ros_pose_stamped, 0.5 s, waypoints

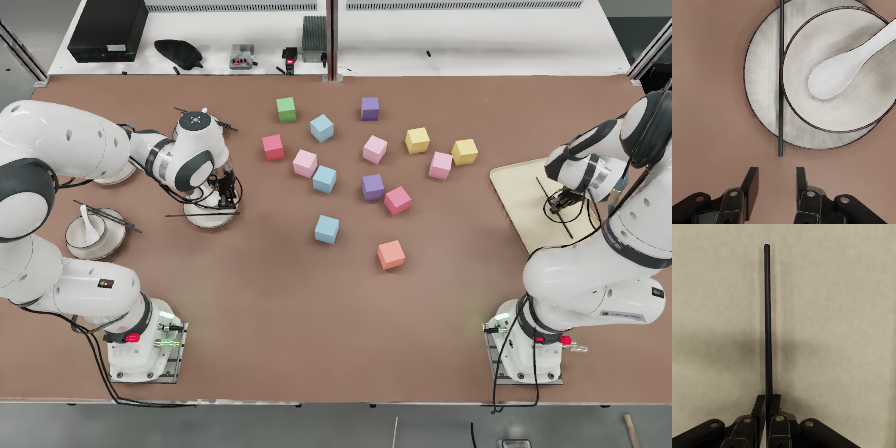R 371 -726 21, 0 1 -100, 26 -97 -1, 6. L 349 306 112, 0 0 -100, 100 5 0, 32. Camera -242 -7 1119, 45 0 -89, 0 -100 0
right_pose: {position: {x: 0.3714, y: -0.7258, z: 0.0210}, orientation: {x: -0.992, y: -0.129, z: 0.000, w: 0.006}}
right_gripper: {position: 0.0057}
left_pose: {position: {x: 0.3489, y: 0.3060, z: 0.1116}, orientation: {x: -0.690, y: -0.724, z: 0.001, w: 0.000}}
left_gripper: {position: 0.0317}

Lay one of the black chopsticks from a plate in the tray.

right_pose: {position: {x: 0.3726, y: -0.7265, z: 0.0156}, orientation: {x: -0.992, y: -0.129, z: 0.000, w: 0.005}}
right_gripper: {position: 0.0000}
left_pose: {position: {x: 0.3486, y: 0.3061, z: 0.1115}, orientation: {x: -0.690, y: -0.724, z: 0.001, w: 0.001}}
left_gripper: {position: 0.0322}
